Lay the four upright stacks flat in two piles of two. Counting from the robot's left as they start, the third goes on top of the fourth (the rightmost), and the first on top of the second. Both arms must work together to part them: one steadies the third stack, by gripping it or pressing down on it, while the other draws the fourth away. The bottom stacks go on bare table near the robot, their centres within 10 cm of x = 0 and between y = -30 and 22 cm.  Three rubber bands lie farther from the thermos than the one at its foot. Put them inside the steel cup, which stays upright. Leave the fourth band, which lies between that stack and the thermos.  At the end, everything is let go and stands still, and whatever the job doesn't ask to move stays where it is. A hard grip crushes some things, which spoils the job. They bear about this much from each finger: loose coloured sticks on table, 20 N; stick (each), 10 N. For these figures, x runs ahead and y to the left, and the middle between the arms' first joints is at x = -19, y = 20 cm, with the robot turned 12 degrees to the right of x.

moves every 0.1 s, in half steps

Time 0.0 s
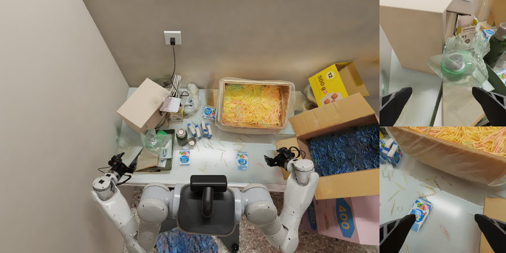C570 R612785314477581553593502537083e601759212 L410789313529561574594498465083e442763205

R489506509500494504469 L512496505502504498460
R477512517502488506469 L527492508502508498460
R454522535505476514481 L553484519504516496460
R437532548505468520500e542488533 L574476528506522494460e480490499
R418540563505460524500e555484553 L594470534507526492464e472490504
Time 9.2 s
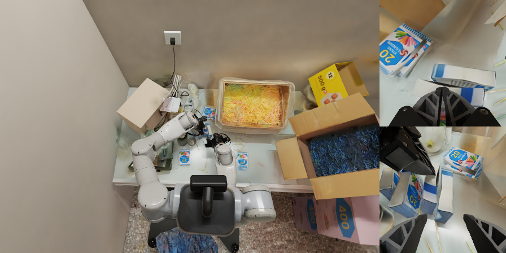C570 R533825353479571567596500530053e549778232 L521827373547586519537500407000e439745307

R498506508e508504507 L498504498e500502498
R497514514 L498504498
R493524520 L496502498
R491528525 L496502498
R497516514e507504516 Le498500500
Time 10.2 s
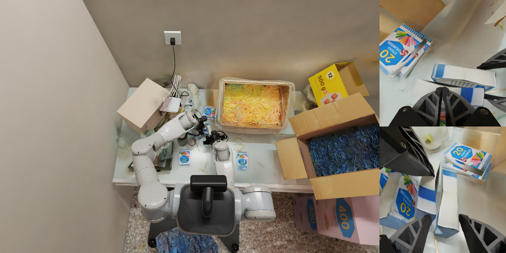C570 R531833360479571567595501530031e549780240 L521827373547586519537500407000e439745307

R502500502502500500472
R502498502502500500489
R504496496500500500489
R505494492500500500489
R513488475
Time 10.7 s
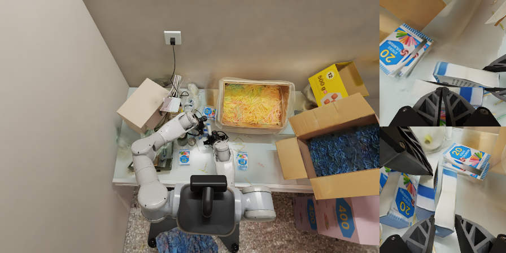C570 R532832359479571567596500529023e550779237 L521827373547586519537501407000e439745307

R518484459
R528482436
R533480422
R535482420
R534484426
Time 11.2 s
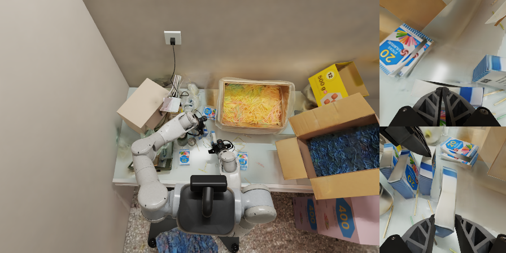C570 R539828342479571567596500530023e554776222 L521827373547586519537501407000e439745307

R525488446 L498504498
R516492463
R507494484
R502498494
hold
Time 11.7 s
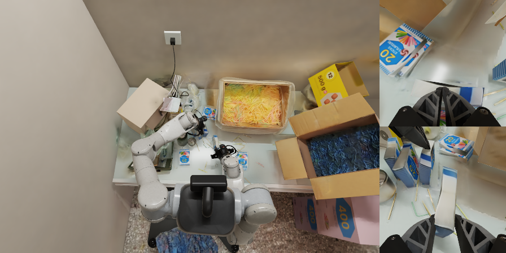C570 R542826336479571567596500530023e556773215 L521827373547586519537501407000e438746307

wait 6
R505500488498496506490 L498496498
R509500475495494512490 L498488498
R523502452489490525490 L498478498502490498500
R526500434484484535490 L502470500504482496500
R545506411480482541490 L508472494504468494536
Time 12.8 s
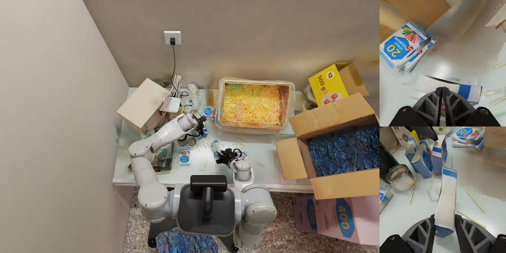C570 R544825324454568557588526539023e565771211 L519824372544586525547501412005e436748304

R548510397479480549490 L509476489504458492536
R555522386477480550490 L509488481503450490525
R555526384475480550490 L509492483505442488506
R548526395477482544490 L513496479505440488500
R543524409480484537490 L511494479505440488500e538560438
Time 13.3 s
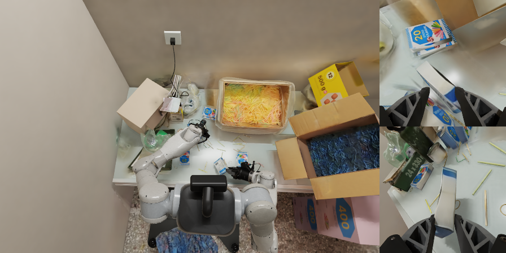C570 R553828299420549535560565545023e583766208 L519824368533583546581500441035e439766289

R528518434486490529490 L505494482505438488500e541548445
R521516459489494519490 L501494484507438490500
R509506481495498508490e541484508 L496492464505440488500
R504502496e540480502 L485486453505440488500
R498504492 L479488449505446488500
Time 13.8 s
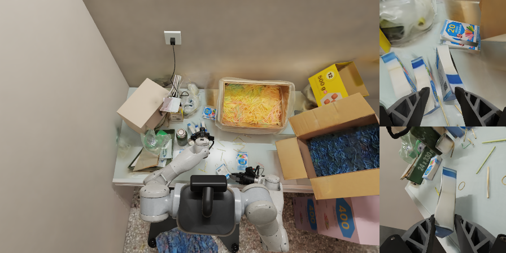C570 R557830289412539527547577543023e593762210 L517823358507577563600492499035e452778271

R496502496 L477496449503454488500
L476506467504466492500e528516440
Re524488505 L485510483504476494500e527512452
Re528484504 L492516496502486496500
R500504494 L495516508
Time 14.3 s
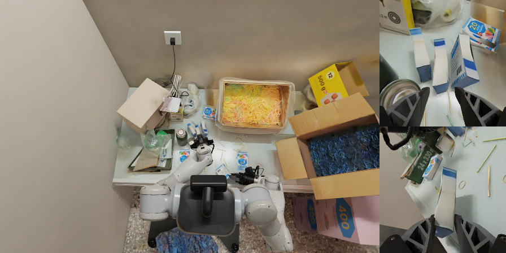C570 R557830289412539527547577543023e596760210 L514826351496576565597487520035e457781260

L495506510
L496496508
L496494508
L496494508
L498494508
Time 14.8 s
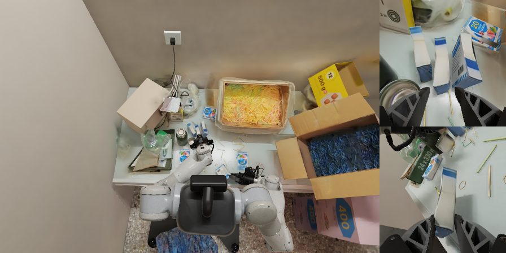C570 R557830289412539527547577543023e596760210 L513827351496576565597487521035e457781260

L498496506
L500498504
hold
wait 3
R500502500 L498502506
R500506500 L499506512
